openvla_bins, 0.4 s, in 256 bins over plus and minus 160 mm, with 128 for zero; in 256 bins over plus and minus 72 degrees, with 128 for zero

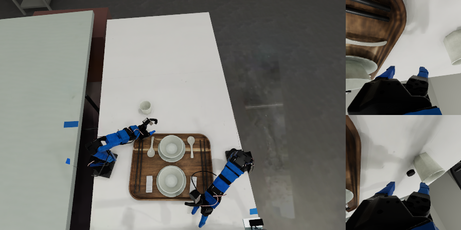R 96 415 730, -48 81 34, 40 55 -74, 44. L -109 68 916, 60 -9 80, -44 -87 23, 43. Camera 912, -2 -46 -89

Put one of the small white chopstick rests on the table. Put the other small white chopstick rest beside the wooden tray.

126 105 142 124 182 148 93 144 183 98 132 125 185 92
